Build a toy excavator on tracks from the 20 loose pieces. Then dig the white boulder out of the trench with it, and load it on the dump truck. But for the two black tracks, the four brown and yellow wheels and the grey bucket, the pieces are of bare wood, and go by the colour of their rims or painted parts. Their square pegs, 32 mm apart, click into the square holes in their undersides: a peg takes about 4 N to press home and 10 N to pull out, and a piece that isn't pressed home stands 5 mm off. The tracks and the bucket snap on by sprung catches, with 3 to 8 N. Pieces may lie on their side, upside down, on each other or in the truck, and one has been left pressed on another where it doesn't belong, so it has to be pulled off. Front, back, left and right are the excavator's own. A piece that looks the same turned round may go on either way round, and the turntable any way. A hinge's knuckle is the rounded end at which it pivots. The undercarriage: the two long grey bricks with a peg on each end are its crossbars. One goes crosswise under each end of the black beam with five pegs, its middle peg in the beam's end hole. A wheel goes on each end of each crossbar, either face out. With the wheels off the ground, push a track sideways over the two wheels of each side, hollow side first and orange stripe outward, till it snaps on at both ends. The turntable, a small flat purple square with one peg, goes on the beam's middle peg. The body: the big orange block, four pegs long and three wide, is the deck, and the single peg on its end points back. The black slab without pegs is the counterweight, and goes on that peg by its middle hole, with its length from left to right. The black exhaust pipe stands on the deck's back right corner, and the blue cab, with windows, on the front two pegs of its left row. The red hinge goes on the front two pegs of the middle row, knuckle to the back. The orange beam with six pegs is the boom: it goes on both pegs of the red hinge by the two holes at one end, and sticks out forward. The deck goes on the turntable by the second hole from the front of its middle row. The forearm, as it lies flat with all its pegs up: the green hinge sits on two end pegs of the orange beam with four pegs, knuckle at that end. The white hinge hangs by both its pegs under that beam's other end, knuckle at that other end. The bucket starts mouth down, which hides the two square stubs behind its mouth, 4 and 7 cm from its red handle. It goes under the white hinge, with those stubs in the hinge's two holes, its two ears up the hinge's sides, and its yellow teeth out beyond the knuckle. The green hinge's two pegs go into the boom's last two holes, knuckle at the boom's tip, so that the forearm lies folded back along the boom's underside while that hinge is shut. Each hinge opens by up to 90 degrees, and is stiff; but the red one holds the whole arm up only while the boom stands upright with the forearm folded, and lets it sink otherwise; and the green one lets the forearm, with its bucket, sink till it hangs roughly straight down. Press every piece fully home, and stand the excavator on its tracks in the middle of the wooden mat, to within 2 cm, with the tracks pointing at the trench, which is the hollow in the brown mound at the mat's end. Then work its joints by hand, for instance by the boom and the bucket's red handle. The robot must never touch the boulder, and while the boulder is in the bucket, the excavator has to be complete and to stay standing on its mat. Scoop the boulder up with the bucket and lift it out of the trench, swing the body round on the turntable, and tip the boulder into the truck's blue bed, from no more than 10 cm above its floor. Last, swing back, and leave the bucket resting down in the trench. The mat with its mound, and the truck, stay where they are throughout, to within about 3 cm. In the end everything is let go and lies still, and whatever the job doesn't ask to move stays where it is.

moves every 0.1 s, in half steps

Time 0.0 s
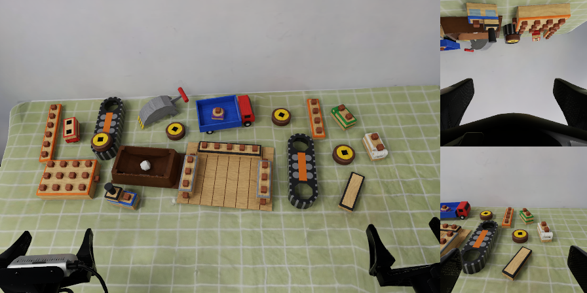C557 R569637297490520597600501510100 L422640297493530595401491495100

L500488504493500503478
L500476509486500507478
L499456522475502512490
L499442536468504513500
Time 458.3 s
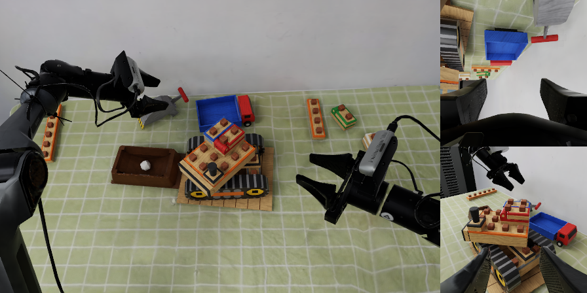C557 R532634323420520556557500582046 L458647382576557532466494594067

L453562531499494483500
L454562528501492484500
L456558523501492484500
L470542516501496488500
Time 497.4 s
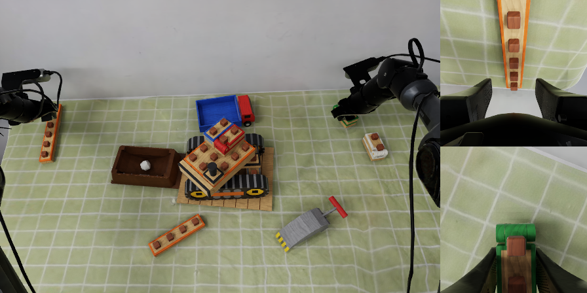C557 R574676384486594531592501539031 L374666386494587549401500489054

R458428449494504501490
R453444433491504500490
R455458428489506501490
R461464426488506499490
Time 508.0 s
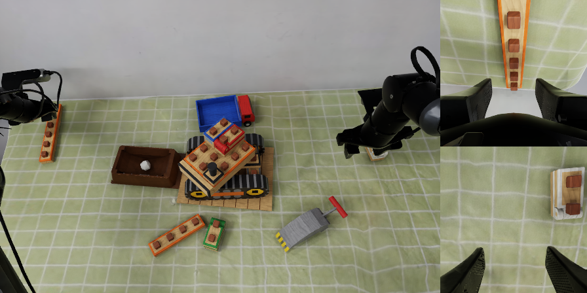C557 R572661346500599511600500508057 L374666386494587549401500489054

R557512561511492504500
R546508551510494502500
R538506544509496500500
R534504539509496500500
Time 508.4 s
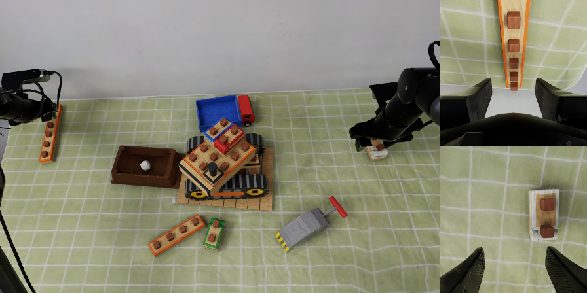C557 R580664352499599512599500511057 L374666386494587549401500489054

R533504538510496502500
R529504535510496502500
R524502533510498502500
R520500528509498500500
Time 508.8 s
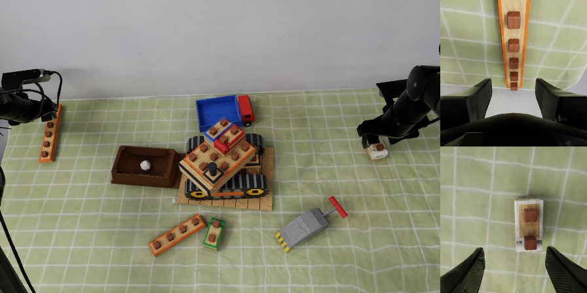C557 R585666355498599513599501513057 L374666386494587549401500489054

R517498527509498500500
R517498527509498500500
R517498527509498500500
R516498525509498500500
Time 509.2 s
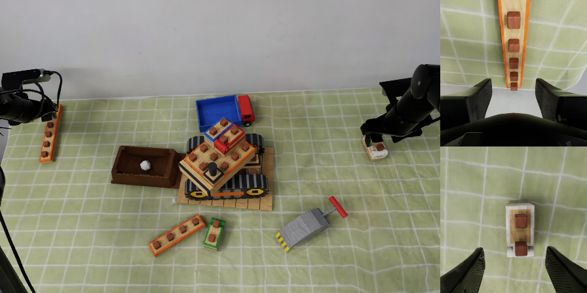C557 R587666356498599513599500514057 L374666386494587549401500489054

R511496524509500500500
R506496522509500500500
R503494521509500500500
R502494519509500500500
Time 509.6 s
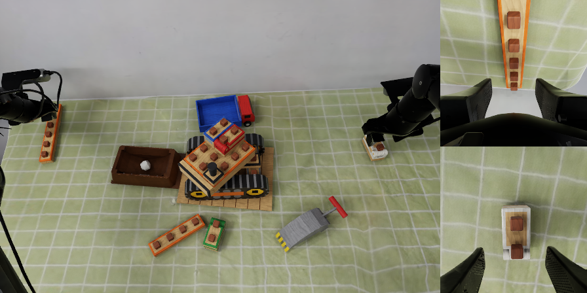C557 R588667357498599513599500514057 L374666386494587549401500489054

R504494518507500501500
R503494516507500501500
R502494514507500501500
R502496508
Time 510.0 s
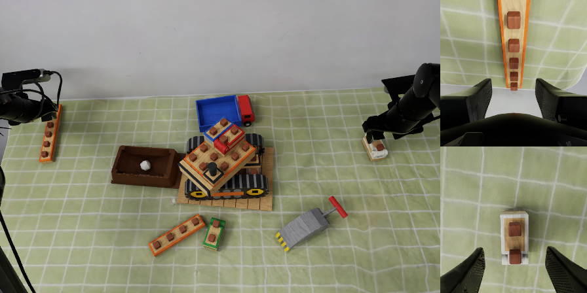C557 R588666359497599516599500514057 L374666386494587549401500489054

R500498504
hold
hold
hold
R500512500
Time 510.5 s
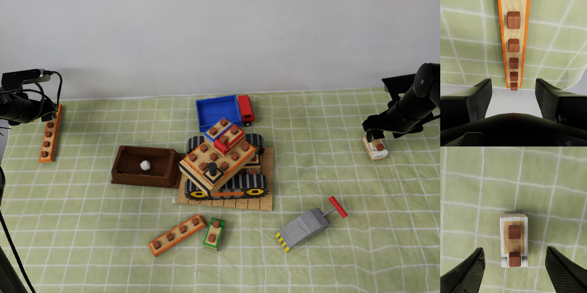C557 R588666359497598517599500514057 L374666386494587549401500489054

R500524504
R498538505
R499550503
R498550501
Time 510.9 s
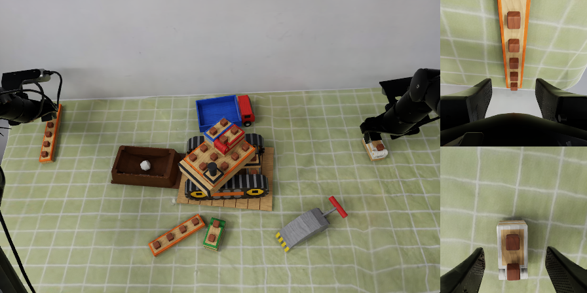C557 R589671361497598518599500514057 L374666386494587549401500489054

R496542502
R496534500
R496528500
R495528498
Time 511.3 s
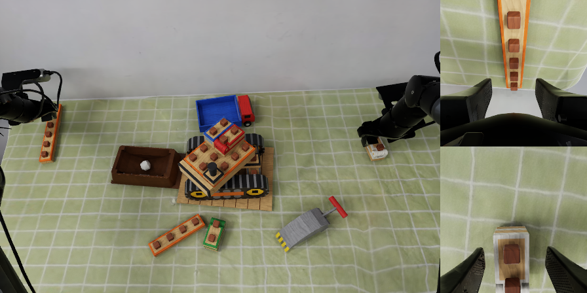C557 R589675362497598518599500514057 L374666386494587549401500489054

R494522496
R494522496
R494522496
R495522498
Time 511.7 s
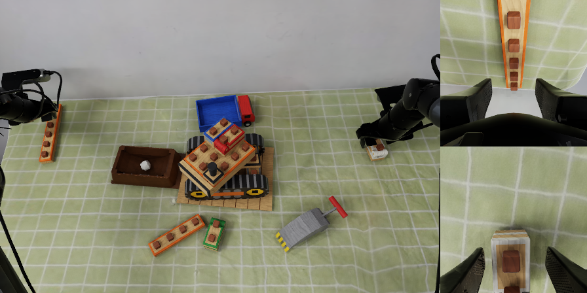C557 R589678362498598519599500514057 L374666386494587549401500489054

R494518496
R493514494
R493510494
R493510494
